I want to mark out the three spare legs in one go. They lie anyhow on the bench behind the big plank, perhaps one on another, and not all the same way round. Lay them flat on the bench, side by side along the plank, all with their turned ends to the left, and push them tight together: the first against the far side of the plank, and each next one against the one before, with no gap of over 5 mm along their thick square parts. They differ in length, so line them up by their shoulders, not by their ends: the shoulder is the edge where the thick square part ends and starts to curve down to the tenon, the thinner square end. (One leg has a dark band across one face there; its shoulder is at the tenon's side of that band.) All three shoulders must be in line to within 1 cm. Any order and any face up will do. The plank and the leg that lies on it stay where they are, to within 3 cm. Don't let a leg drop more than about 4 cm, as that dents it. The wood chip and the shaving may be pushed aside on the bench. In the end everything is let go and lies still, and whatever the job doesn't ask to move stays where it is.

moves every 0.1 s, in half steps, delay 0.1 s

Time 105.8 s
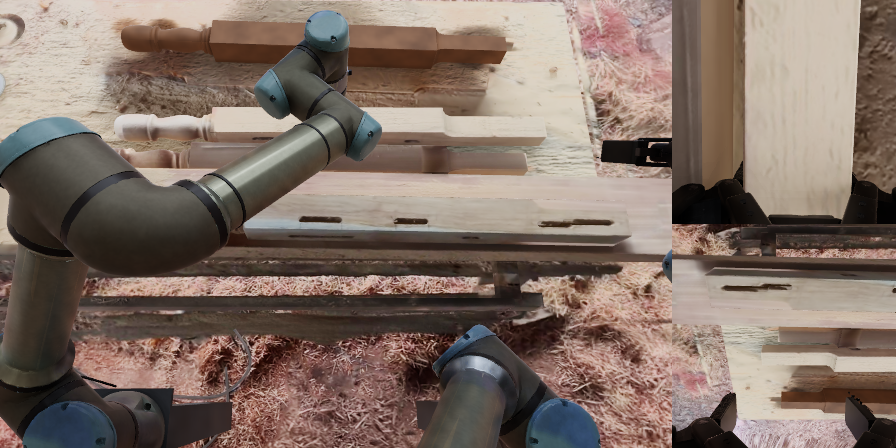C570 R604648330500587549400500500087 L498745394500600500500500600067

L500504500
L500504500
L500506500
L500500500
hold
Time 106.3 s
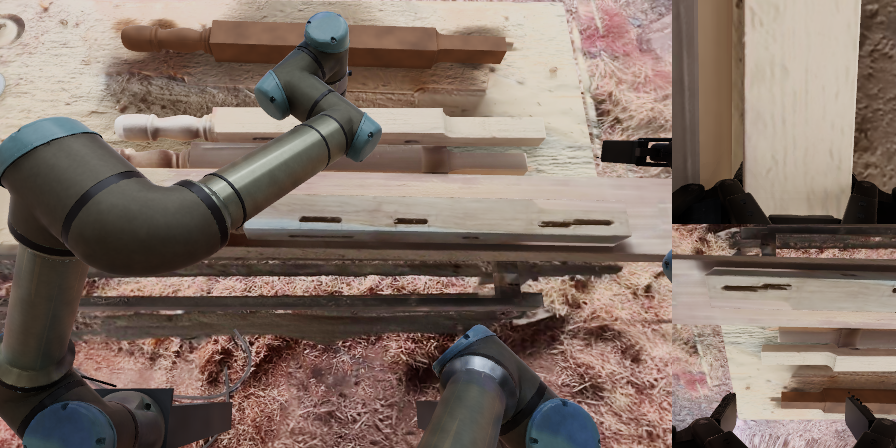C570 R604648330500587549400500500087 L499746394500600500500500600067

hold
hold
L498500498500500500514
L498500498500500500511
L498500498500500500511
L498500498500500500505
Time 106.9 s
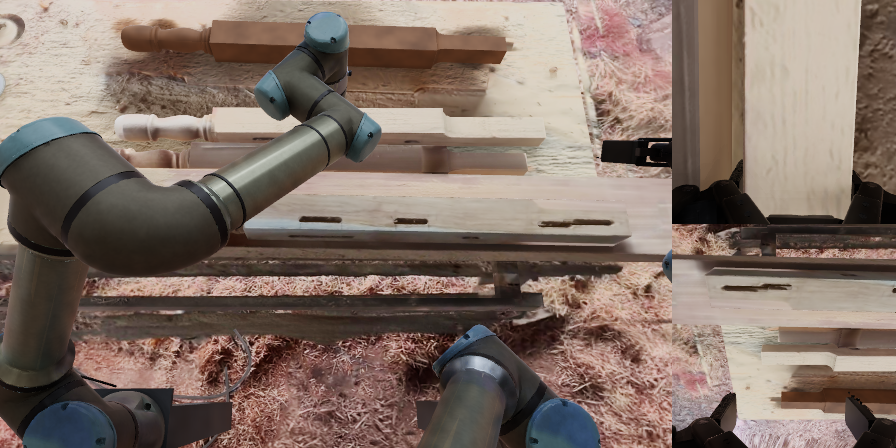C570 R604648330500587549400500500087 L499746394500600500500500600075

hold
hold
hold
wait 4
L500486502484500501511
L501472506468500501511
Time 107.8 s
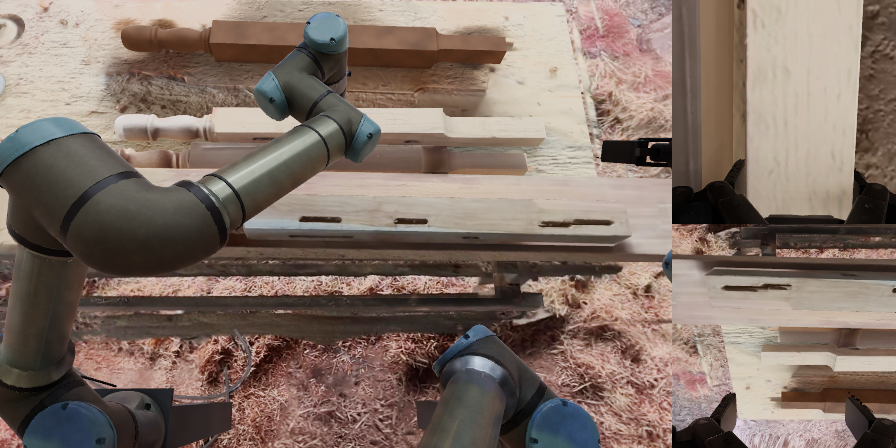C570 R604648330500587549400500500087 L498746393500600499500501600077

L501466506456500500510
L498476498456500500500
L497482494456500500500
L499486494456500500500
L498494496472500500500
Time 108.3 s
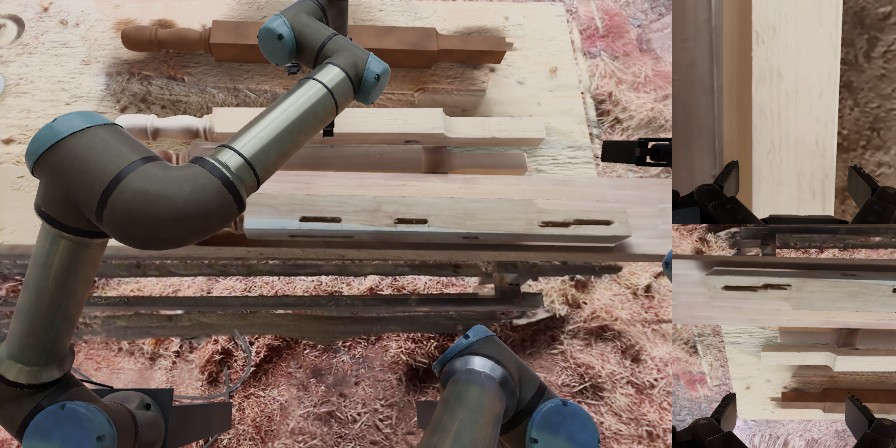C570 R604648330500587549400500500087 L499738393500595468500532595088

L498502498488500501500
L498506500
hold
L500504500
L498506500
